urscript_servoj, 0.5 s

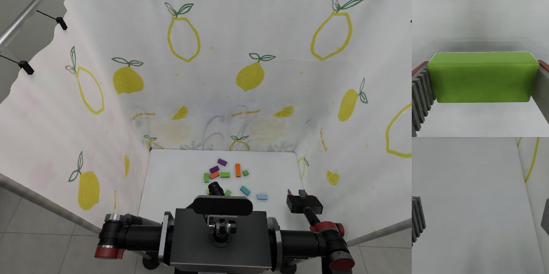R joints 65 -70 -69 -135 27 63 1, 309 -415 153, 77 -2 -63, -2 -100 1, 70. L joints -90 -122 153 -89 8 122 -63, 215 25 52, -13 0 -99, 0 -100 0, 55. Camera -142 24 1337, 56 4 -83, 4 -100 -2
servoj([1.1359, -1.2301, -1.2068, -2.3561, 0.4687, 1.0989, 0.0120]) # right
rq_move(0) # right
servoj([-1.5778, -2.1379, 2.6706, -1.5570, 0.1408, 2.1239, -1.1069]) # left
rq_move(54) # left

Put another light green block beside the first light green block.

servoj([-1.6680, -2.1308, 2.6147, -1.4950, 0.0902, 2.0834, -1.0779]) # left
rq_move(79) # left
